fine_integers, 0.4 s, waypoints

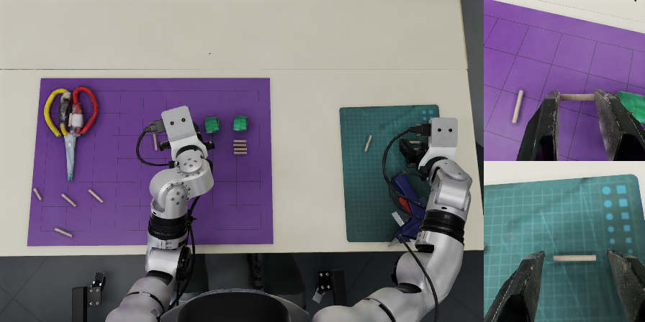R 340 -382 26, 64 -1 -77, -2 -100 0, 49. L 365 101 66, 69 21 -69, 28 -96 -1, 25. Camera 149 1 864, 18 -2 -98, -1 -100 2
33999,-38162,2606,29508,-345,10650,4866,36459,10071,6648,-27541,-3892,-11792,2539

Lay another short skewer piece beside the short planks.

34013,-38182,2604,29508,-331,10634,4948,32295,2043,5330,-28253,243,-13996,1336
